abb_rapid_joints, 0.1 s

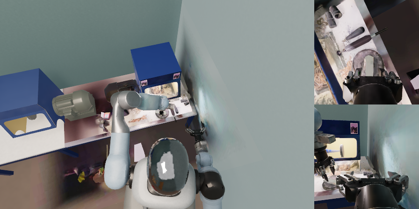R joints -97 77 33 129 10 -13 -3, 423 -210 190, 96 15 -24, 16 -99 2, 104. L joints -48 -87 116 -81 -74 29 18, 539 26 60, 21 -3 -98, -97 12 -21, 50. Camera -44 30 1357, 45 3 -89, 7 -100 0
T_ROB_R: MoveAbsJ [-96.9,77.4,33.3,129.1,10.0,-13.0,-2.8], vmax, fine, tool0;
T_ROB_R: g_MoveTo 103.6;
T_ROB_L: MoveAbsJ [-48.5,-87.1,116.4,-80.9,-74.3,29.4,18.4], vmax, fine, tool0;
T_ROB_L: g_MoveTo 49.8;

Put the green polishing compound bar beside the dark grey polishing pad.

T_ROB_L: MoveAbsJ [-48.6,-87.1,116.5,-81.1,-74.2,29.6,18.4], vmax, fine, tool0;
T_ROB_L: g_MoveTo 49.6;
